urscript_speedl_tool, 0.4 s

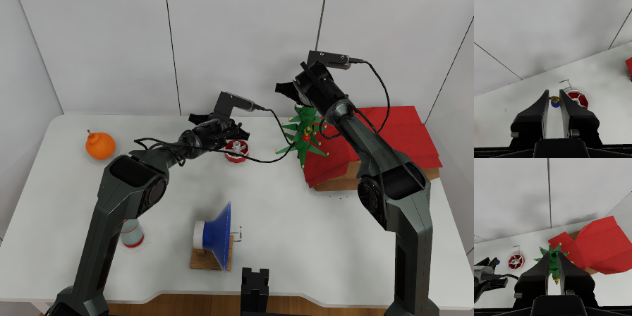R 181 718 749, 15 78 61, 97 0 -24, 13. L -40 859 795, 8 64 76, 94 21 -27, 18. Camera 980, 0 79 62, 100 0 0

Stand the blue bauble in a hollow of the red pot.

speedl(in_tool([0.001, 0.001, 0.001, 0.00, 0.00, 0.00]), a=5) # right
rq_move(255) # right
speedl(in_tool([0.007, 0.057, 0.031, -0.10, 0.19, -0.14]), a=5) # left
rq_move(218) # left
